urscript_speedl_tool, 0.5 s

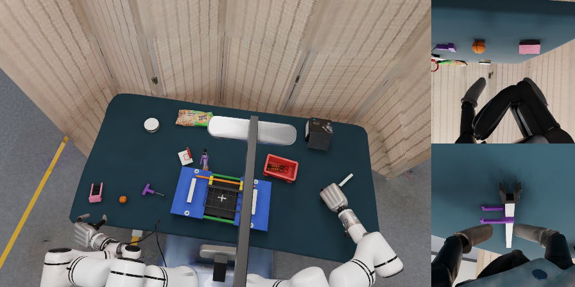R 543 1151 340, 46 82 34, -60 1 80, 24, tips 14 95 118, 4 120 150, -8 77 94, -25 82 78, -43 75 77. L -467 1107 237, 7 41 91, -100 3 7, 58, tips 23 87 128, 44 136 145, 34 76 79, 51 74 70, 61 80 51. Camera 1205, 2 89 46, 100 -2 0

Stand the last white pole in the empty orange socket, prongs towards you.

speedl(in_tool([0.006, 0.010, 0.006, -0.02, -0.05, -0.01]), a=5) # right
rq_move(194) # right
set_thumb([0.000, 0.000, 0.000]) # right
set_index([0.000, 0.000, 0.000]) # right
set_middle([0.000, 0.000, 0.000]) # right
set_ring([0.000, 0.000, 0.000]) # right
set_little([0.000, 0.000, 0.000]) # right
speedl(in_tool([0.023, 0.044, -0.024, -0.21, 0.03, -0.06]), a=5) # left
rq_move(89) # left
set_thumb([0.000, 0.000, 0.000]) # left
set_index([0.000, 0.000, 0.000]) # left
set_middle([0.000, 0.000, 0.000]) # left
set_ring([0.000, 0.000, 0.000]) # left
set_little([0.000, 0.000, 0.000]) # left
